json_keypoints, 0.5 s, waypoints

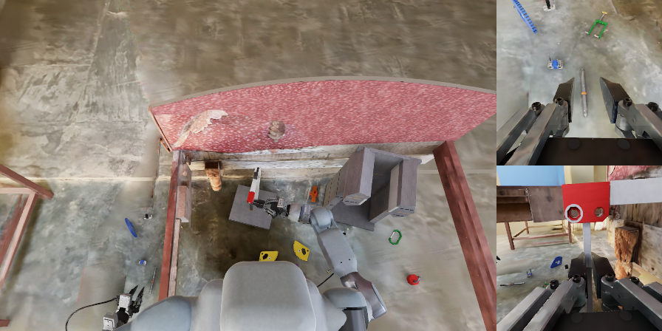R 415 4 337, 25 97 0, 97 -25 1, 8. L 84 505 159, 70 -13 -70, -16 -99 2, 29. Camera 53 30 1549, 40 -1 -91, -1 -100 0
{"right": {"points": [385.1, -112.0, 337.9, 402.0, 7.6, 337.4, 428.9, 0.6, 337.6]}, "left": {"points": [-0.3, 520.3, 243.0, 80.2, 480.5, 159.6, 88.3, 529.1, 158.8]}}

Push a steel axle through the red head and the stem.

{"right": {"points": [385.1, -111.8, 337.6, 405.8, 6.8, 337.4, 425.1, 1.7, 337.5]}, "left": {"points": [-29.5, 514.8, 129.7, 50.8, 480.3, 44.0, 56.9, 528.3, 44.0]}}
